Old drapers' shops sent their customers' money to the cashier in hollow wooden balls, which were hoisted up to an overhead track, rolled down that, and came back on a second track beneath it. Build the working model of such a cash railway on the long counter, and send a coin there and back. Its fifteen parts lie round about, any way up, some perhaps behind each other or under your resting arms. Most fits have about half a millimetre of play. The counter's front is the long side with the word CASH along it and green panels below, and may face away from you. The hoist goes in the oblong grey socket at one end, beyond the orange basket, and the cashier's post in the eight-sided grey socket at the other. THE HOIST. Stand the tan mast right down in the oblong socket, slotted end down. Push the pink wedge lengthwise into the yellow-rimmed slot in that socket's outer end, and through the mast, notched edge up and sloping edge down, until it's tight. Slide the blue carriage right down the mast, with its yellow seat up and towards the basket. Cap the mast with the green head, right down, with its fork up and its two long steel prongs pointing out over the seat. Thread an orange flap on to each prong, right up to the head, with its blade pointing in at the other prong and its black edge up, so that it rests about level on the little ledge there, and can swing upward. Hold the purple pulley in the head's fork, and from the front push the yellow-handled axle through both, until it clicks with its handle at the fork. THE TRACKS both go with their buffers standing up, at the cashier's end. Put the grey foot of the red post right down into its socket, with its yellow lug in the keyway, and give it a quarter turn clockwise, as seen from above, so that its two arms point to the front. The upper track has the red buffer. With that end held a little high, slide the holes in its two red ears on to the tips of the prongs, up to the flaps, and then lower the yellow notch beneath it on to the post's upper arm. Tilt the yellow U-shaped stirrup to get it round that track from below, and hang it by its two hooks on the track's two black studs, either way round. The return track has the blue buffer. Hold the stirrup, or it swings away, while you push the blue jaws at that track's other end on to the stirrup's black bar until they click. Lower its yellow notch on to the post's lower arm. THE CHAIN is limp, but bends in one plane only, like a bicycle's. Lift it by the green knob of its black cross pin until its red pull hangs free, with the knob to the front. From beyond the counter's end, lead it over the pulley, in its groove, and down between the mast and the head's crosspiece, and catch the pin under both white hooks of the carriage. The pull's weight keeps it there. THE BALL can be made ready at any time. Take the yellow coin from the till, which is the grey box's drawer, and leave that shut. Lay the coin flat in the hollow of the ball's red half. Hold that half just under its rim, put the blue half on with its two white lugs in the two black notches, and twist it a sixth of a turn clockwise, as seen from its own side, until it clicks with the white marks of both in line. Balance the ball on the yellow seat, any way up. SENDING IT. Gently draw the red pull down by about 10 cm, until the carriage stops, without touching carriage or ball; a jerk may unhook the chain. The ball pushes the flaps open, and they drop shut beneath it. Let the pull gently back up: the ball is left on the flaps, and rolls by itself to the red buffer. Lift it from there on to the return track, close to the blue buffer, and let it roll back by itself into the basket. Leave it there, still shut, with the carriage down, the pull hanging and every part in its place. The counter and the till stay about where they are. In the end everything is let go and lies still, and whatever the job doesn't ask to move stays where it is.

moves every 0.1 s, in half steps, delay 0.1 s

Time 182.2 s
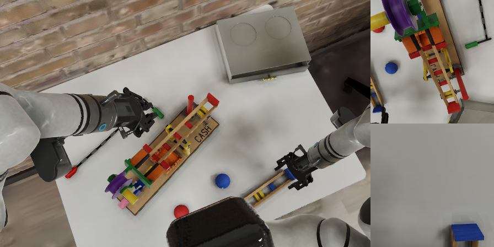C574 R567736279474595482556500417051e620614288 L484662300541586530452492587015e425628248

R498536492
R493528493
R494524491e509540482
R496518495e510534480
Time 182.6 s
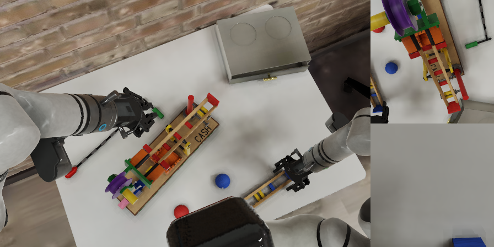C574 R567743278476596483557500418051e621622287 L484662300541586530452492587015e425628248

R500512493
R500506496498500499460
R499502502500500500460
R499500502500500500460
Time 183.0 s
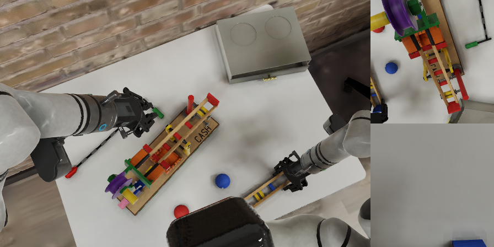C574 R567745277476596482557499418038e622626285 L484662300541586530452492587015e425628248

R499500502500500500465
R499500502500500500465
R500500500500500500465
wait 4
R500482500 L515512495493506500512
